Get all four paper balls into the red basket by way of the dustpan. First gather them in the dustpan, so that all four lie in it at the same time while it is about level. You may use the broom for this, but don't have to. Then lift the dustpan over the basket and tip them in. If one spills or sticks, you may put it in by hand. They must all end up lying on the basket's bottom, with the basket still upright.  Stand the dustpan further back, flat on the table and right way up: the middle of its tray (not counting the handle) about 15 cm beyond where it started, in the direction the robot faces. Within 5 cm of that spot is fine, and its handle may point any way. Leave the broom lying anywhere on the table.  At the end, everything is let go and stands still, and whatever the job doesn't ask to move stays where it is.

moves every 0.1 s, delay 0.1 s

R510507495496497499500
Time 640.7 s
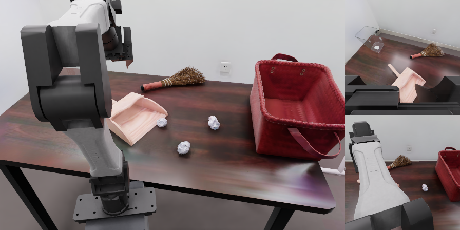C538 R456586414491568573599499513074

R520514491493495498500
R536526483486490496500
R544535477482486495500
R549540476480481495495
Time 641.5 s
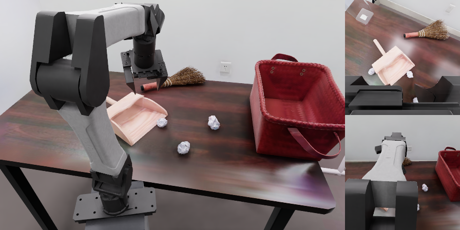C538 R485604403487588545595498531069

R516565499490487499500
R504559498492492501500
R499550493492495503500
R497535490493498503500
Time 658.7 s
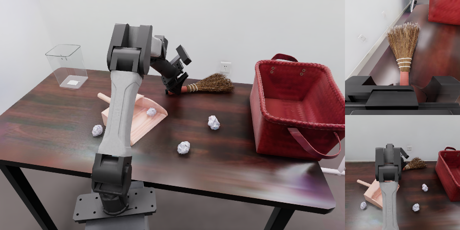C538 R506638462563571532529517406052

hold
R500500500
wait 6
R501471505504500500500
R502443509507500499500
R507423500507496499500
R513403497510493498500
R526414473506483498505
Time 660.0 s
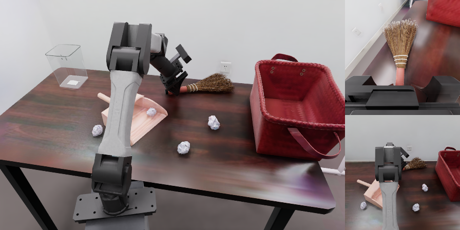C538 R504631456558577528532510406051

R537437453501474499505
R542465433493467500506
R540486428487462500500
R535490431486458500506
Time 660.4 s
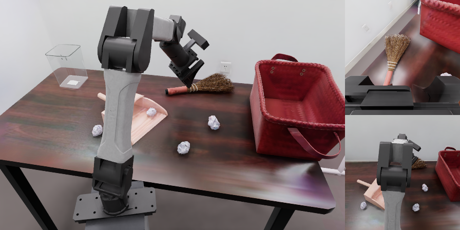C538 R518619435546581536553508415059

R532485436489455500500
R534475439492454498506
R538471441494454497500
R532496457495461497500
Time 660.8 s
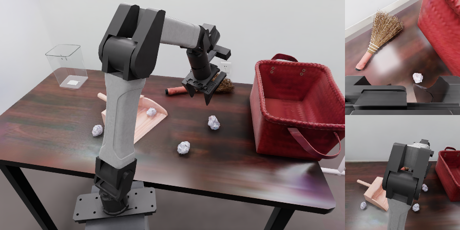C538 R528618410523591535580503440067

R528522475497468498500
R519528494499478497500
R511531502499486498500
R508519503500492497500
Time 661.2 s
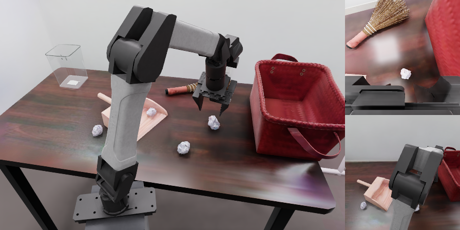C538 R533626403511593536592504462067

R510506503501496495500
R510499503501498495500
R510498503501500495500
R510498502501500495500
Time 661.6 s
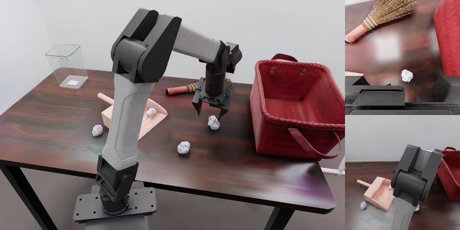C538 R533627403510593536594504465067

R510498502501500495500
R510498502501500495500
R510498502501501496500
R510498503501501496500
R510498503501501496500
R510498502501501495500
R510498502501501495500
R510498502501501496500
R512508504501500496500
R514517506501500495500
R515527506500500496500
R513533504
